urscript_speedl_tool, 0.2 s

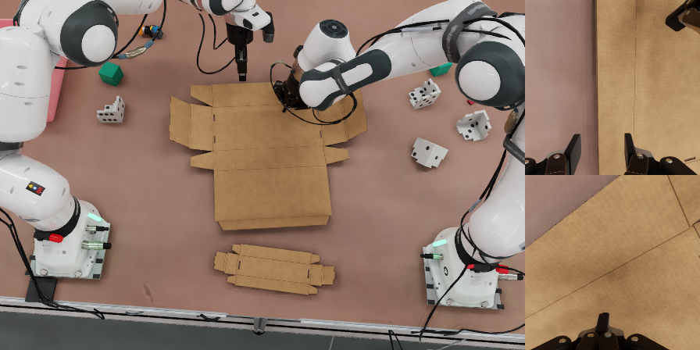R 88 1126 706, -25 97 -2, 87 21 -45, 0. L -45 1090 806, 2 94 -34, 6 -34 -94, 45. Camera 1166, 1 92 39, 100 -2 0

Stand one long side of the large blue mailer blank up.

speedl(in_tool([-0.001, -0.002, 0.043, 0.00, 0.00, 0.00]), a=5) # right
rq_move(255) # right
speedl(in_tool([-0.002, 0.001, 0.043, 0.00, 0.00, 0.00]), a=5) # left
rq_move(127) # left
